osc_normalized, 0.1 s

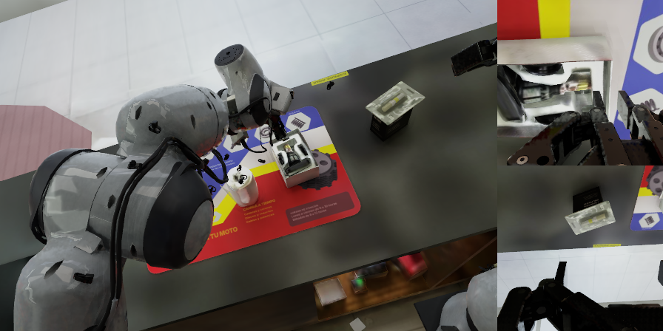R 350 -391 413, 49 1 -87, 2 100 2, 88. L 583 -84 64, 1 -24 -97, 100 7 0, 21. Camera 0 0 876, 54 4 -84, -23 -95 -19

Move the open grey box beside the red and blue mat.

[0.000, 0.000, 0.000, 0.000, 0.000, 0.000, -1.00, -0.003, -0.001, -0.019, 0.000, 0.000, 0.000, 0.50]
